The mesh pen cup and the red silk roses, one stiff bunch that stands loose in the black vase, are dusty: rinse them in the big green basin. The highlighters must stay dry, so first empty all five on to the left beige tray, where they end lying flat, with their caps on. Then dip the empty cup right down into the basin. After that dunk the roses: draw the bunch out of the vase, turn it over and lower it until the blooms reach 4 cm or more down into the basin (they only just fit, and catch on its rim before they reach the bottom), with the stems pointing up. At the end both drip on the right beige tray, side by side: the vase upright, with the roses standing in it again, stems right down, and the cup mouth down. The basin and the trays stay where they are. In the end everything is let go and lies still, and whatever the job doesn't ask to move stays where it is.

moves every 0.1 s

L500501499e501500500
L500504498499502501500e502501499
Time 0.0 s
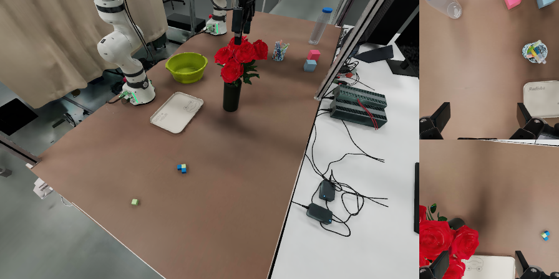C554 R525574409503600495458497409089e417528462 L643575637498600505451503413088e544527692

L501510496498505503500e505502498
L501516492497509505500e509504497
L502523488495512507500e514506496
L502529485494515509500e518507495
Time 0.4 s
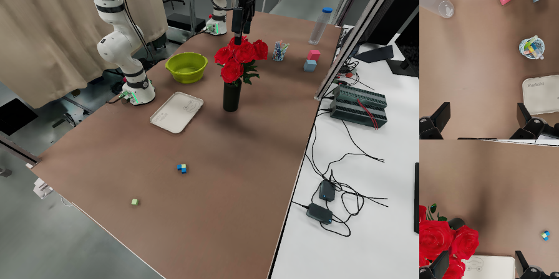C554 R525574409503600495458497409089e417528462 L643580635493600503445499416088e546528691

L503534483492518510500e521509495
L503537481490520512500e524511494
L503541479487522512500e526513494
L503543477485524513500e529515494
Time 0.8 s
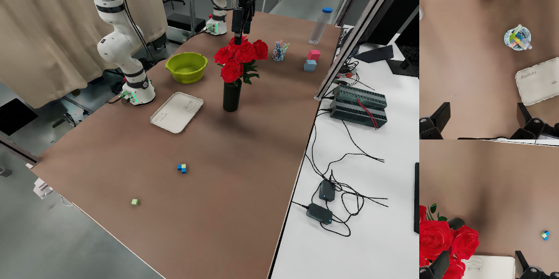C554 R525574409503600495458497409089e417528462 L642591631481598498431485429088e553531689

L503546476483525513500e531517493
L503548475481526513500e532519493
L502549473479526512500e534522493
L502550473477527512500e535524494
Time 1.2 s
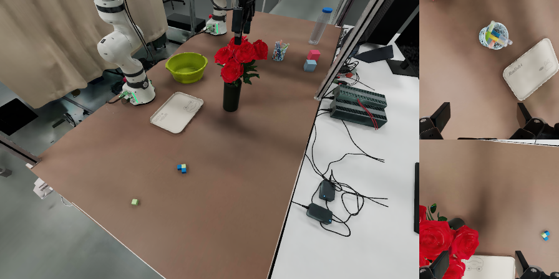C554 R525574409503600495458497409089e417528462 L642605625467594489421466450088e560535688

L502550473474526511500e535526494
L502549473472526511500e536529495
L502549473470524509500e536531495
L502548473468523508500e536533496
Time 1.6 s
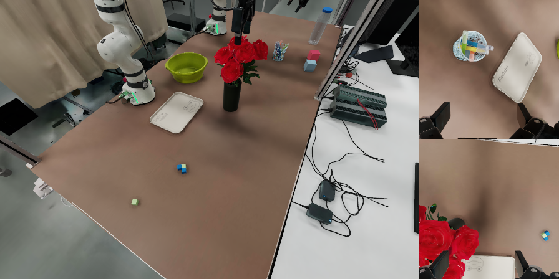C554 R525574409503600495458497409089e417528462 L640623618450583475417446486088e570543686

L503547473467521507500e535535496
L503546474466520505500e535537497
L504546475465518503500e534539498
L505544476464515502500e532540498
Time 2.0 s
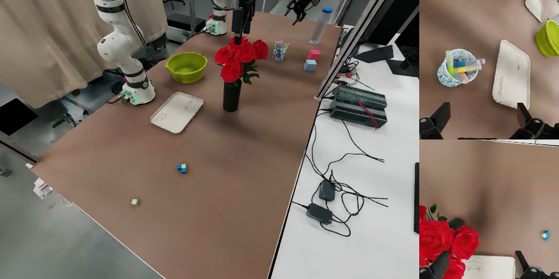C554 R525574409503600495458497409089e417528462 L638638611438568461422441522088e579553686

L505542477464513501500e530541499
L506541478464510499500e528541500
L507540480466508498500e526541500
L507538482467506496500e524540501
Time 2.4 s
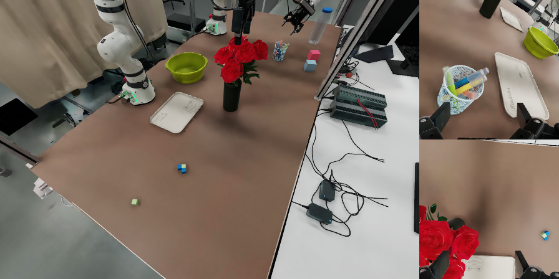C554 R525574409503600495458497409089e417528462 L637652606433551447426453548088e587563686

L508536483468504495500e522540501
L508534485469502494500e519539502
L509532486471501494500e517538502
L509530488474500494500e515536502
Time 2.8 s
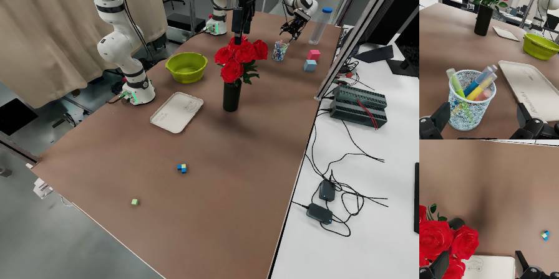C554 R525574409503600495458497409089e417528462 L637662602433538437426470561088e591571687

L509527489476499494500e513534502
L509524490479498493500e511531502
L509521492481497494500e509527502
L509517493484497494500e507523502
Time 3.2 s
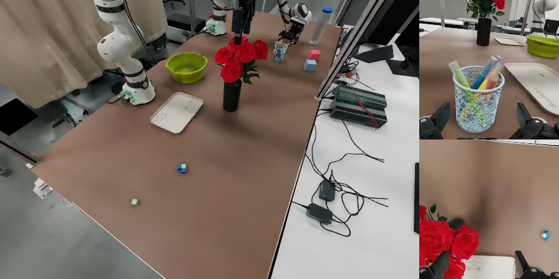C554 R525574409503600495458497409089e417528462 L638671600436526428424490564088e595580687

L509514494487497495500e506520501
L508510495490497495500e504516501
L508506495493498496500e503512500
L508502496496499497500e502508500
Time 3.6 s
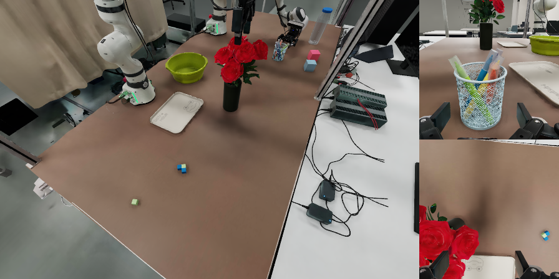C554 R525574409503600495458497409089e417528462 L638675600438521425423498563088e596584688

L507500496497499498500
L507499496
L506499497
L506499497
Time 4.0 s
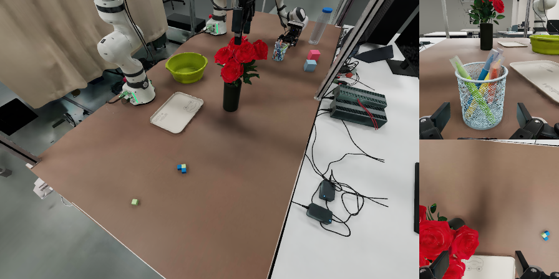C554 R525574409503600495458497409089e417528462 L639675599438521424423499563088e596584688

L505499497
L504500498
L502500498
hold
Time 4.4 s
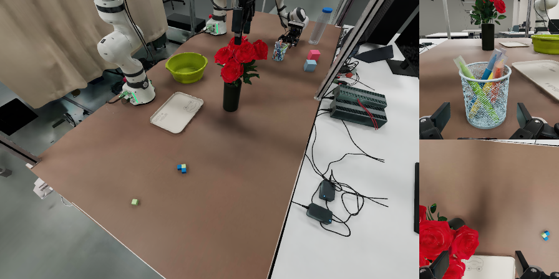C554 R525574409503600495458497409089e417528462 L640675599439520424422501563088e596585688

hold
hold
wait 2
L491504490
L482509478
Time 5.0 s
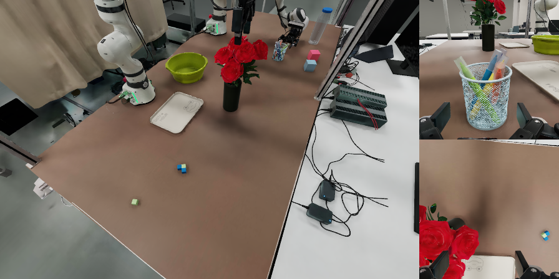C554 R525574409503600495458497409089e417528462 L640675598439520423422501563088e597586688

L482509478
L478511477
L478510478
L477509478
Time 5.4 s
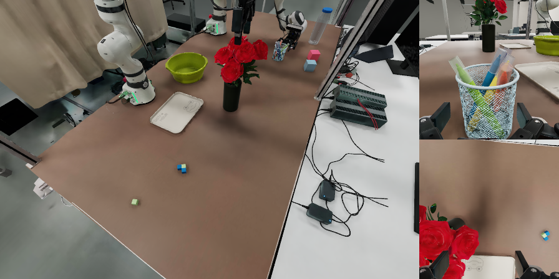C554 R525574409503600495458497409089e417528462 L635677590439519423422501563088e596586685

L476509478
L477508480
L479507483
L482506487
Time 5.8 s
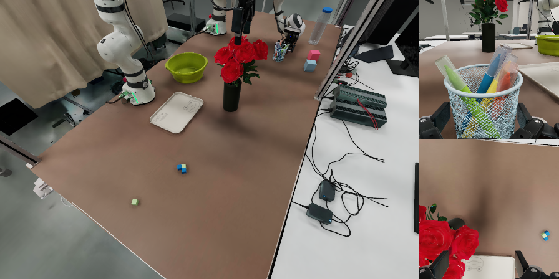C554 R525574409503600495458497409089e417528462 L630679584438518423422501563088e595586682

L484505490
L488503494
L491502498
L493501500
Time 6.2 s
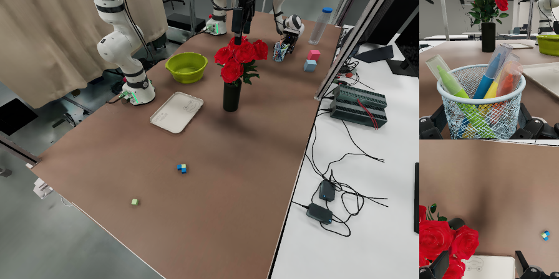C554 R525574409503600495458497409089e417528462 L628680582438518423422501563088e595586681

L493501501
L493501501503500499460
L493500501502500499460
L495499501502500499460
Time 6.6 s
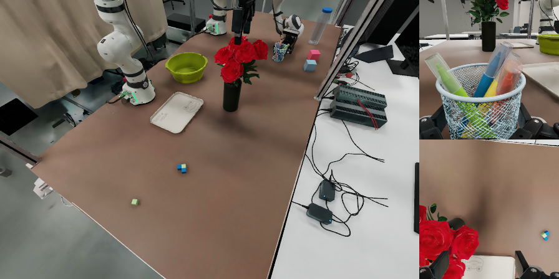C554 R525574409503600495458497409089e417528462 L627680581439519423422501562087e595585681

L496499502502501499460
L498499502501501500460
L500499502
hold
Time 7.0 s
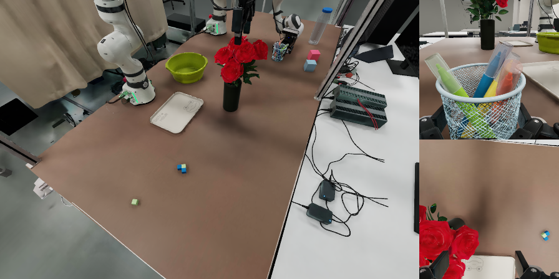C554 R525574409503600495458497409089e417528462 L626680582439521424422500563087e594583680

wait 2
L500487500
L500474500
L500462500
L499454501
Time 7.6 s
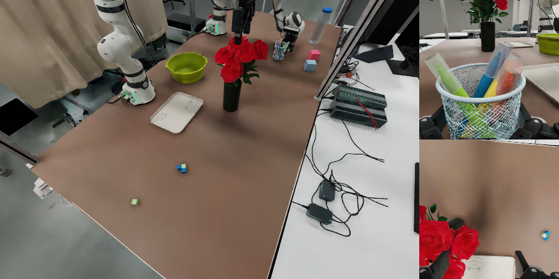C554 R525574409503600495458497409089e417528462 L627675581439521424422502563087e593581680

L498463502
L497475503
L496487504501499503490
L496495503501499503490
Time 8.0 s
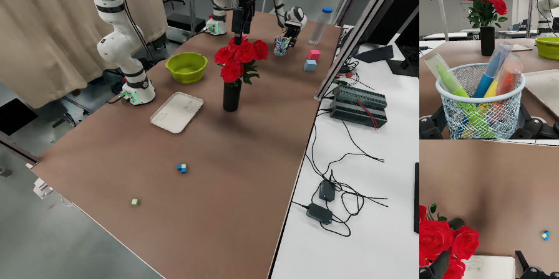C554 R525574409503600495458497409089e417528462 L627668581439522424422502563087e591575681

L498497503500499503490
L500498501
L502497500
L502497499
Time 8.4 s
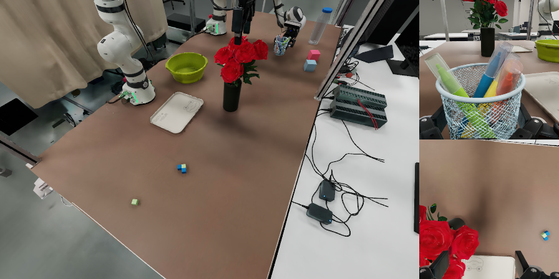C554 R525574409503600495458497409089e417528462 L626668582439521424422500562087e591574682

L501497498
L501498497
L501498497
L501499498
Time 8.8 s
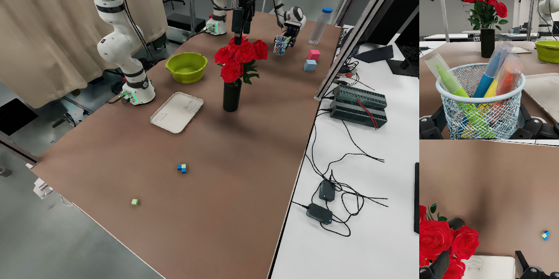C554 R525574409503600495458497409089e417528462 L626667582439520423422500562087e591574682

hold
L502501500
L502501500
L502501500
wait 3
L500502499
L500502499
L500502500
L500502500
L500502500
L500502500
R500495508 L487500504507500495490
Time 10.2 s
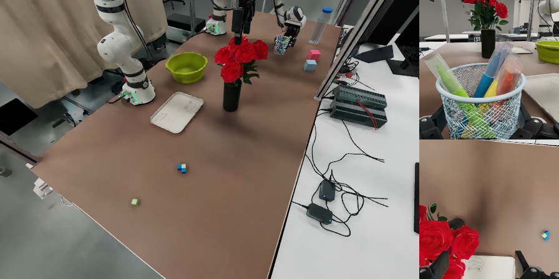C554 R525574409503600495458497409089e417528462 L627667582439520423422500562087e591573682

R500490515502501500500 L474498509514500490490
R499484523 L460495513521499485490
R498479530504502500500 L449489518525499482490
R497476534505502500500 L443485523527498481490
